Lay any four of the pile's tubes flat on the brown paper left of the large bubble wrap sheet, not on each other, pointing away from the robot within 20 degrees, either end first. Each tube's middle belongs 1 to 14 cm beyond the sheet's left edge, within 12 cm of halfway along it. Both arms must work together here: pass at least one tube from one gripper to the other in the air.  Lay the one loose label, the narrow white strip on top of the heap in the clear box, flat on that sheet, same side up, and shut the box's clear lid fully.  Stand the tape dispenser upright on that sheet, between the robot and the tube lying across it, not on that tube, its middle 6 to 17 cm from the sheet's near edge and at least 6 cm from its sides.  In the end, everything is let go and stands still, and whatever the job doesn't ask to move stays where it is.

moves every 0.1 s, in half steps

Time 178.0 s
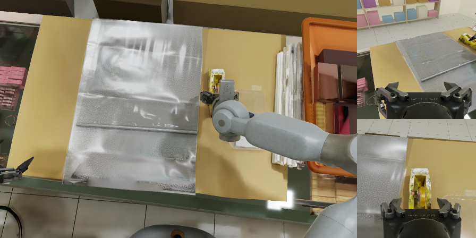C571 R533779374500579561600500499080e604679287 L390736314538558572588501453102e377704172

R502512514
R502512514
R502514512
R501516508
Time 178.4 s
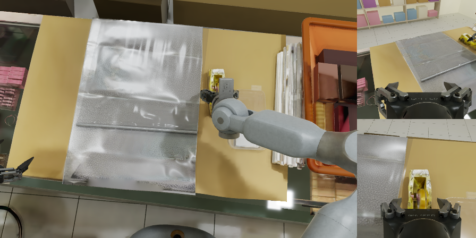C571 R534781376500579562600500499080e602679288 L390736314538558572588501453102e377704172

R499514508
R501512508e485492510
R501508504500502500460e487490508
R503500504500502498460
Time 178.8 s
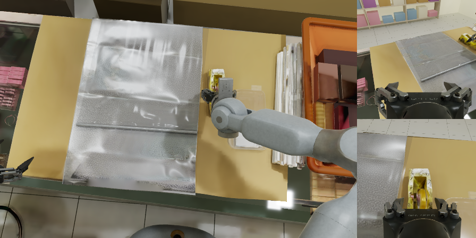C571 R534783377501579561600500498062e600679290 L390736314538558572588501453102e377704172

R500498502500500500460
R498498502500500500460
R498498500500500500460
R498498500500500500460
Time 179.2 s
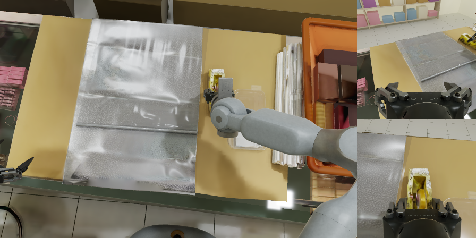C571 R534783377501579561600500498054e600678290 L390736314538558572588501453102e377704172

R498494500
R500488500
R500448502
R499412504
R496424513
